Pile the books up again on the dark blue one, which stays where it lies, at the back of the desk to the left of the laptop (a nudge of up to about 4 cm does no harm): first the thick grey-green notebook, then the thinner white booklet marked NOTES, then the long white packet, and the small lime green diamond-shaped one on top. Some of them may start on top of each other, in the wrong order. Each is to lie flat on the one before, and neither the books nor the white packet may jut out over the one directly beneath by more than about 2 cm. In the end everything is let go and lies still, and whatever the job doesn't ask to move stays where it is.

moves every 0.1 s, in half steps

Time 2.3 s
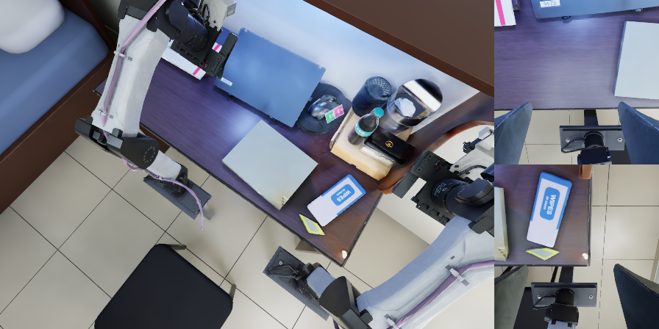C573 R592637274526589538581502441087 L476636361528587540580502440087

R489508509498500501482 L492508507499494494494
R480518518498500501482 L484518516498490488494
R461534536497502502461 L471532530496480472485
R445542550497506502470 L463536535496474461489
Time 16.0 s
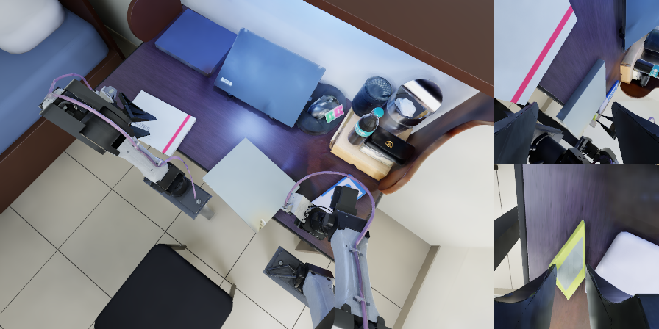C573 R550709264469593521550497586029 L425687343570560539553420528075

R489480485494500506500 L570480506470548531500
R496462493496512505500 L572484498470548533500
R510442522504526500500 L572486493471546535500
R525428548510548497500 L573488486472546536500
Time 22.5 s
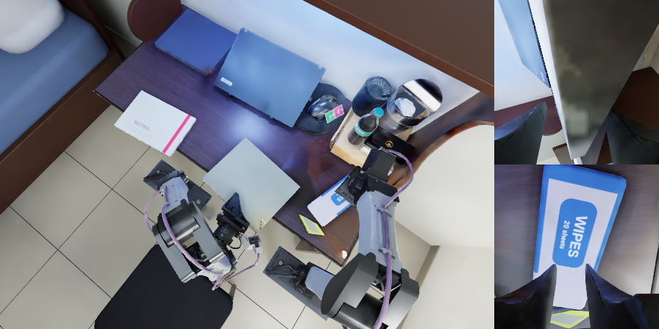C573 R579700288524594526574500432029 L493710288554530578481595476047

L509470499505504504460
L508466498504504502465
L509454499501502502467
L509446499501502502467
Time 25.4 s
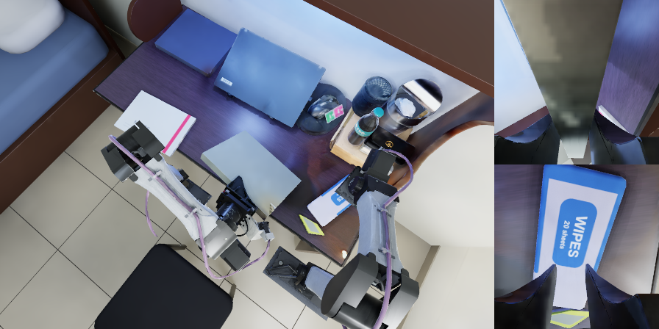C573 R579700288524594526574500432029 L497678294548553570463584462024

R494500497500492500513 L502494508497502499490
R487498494500484500513 L507486517494504501490
R476498486500468500525 L514470536490508506490
R463498480500454500518 L517460550490514510490
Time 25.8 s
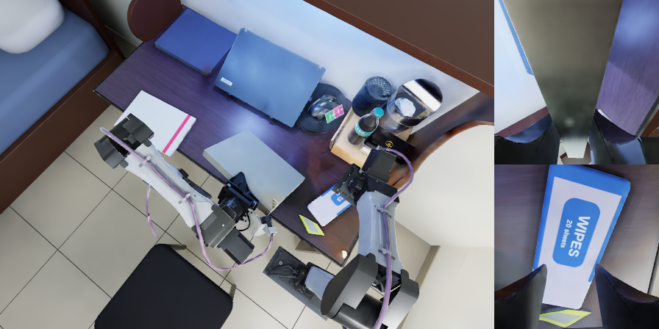C573 R578699288522593528579500438054 L499674298549556566466583455024

R447498468500436500510 L516450569489520518490
R438502460498424501500 L516448581491526524490
R427504457498414501500 L510452591493528527490
R421506455496408500500 L509456589494528529490
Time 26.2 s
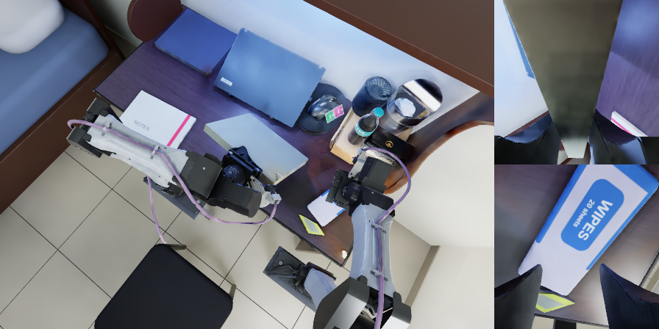C573 R573698285514593535593500463058 L500664312549562561465578449024

R420508453496406500500 L507462586492526526490
R421508455497404502500 L513464580487524517490
R423510454497404502500 L512466581485518506490
R422508457499404503500 L510466582487514501490
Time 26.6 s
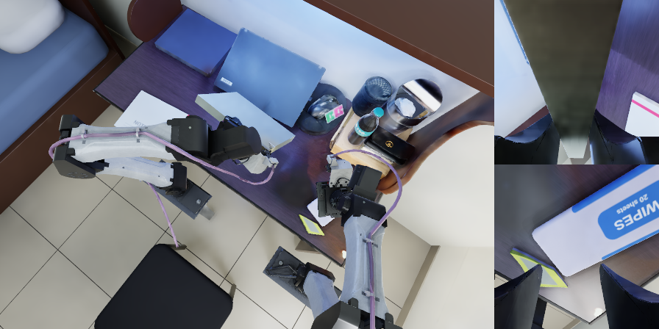C573 R562697278496593536599500513058 L494659334536570561456571445024

R423510454499404503500 L503472586488510495490
R425512453499404503500 L499472591490508490490
R429524453499406503500 L491472593494506485490
R434532453499406503500 L488472597496508481490
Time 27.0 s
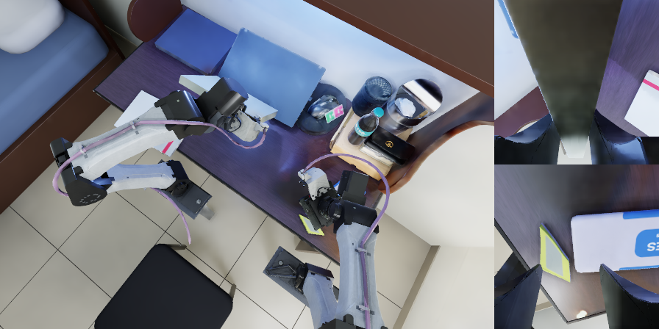C573 R553697272480593530583500556058 L482658353525573564462568437024

R443538452498416504500 L484472597500510479490
R450540453498424504500 L480472599501512478490
R459534461500442504500 L477476601502514480490
R466528464499454505500 L474474604506518478490
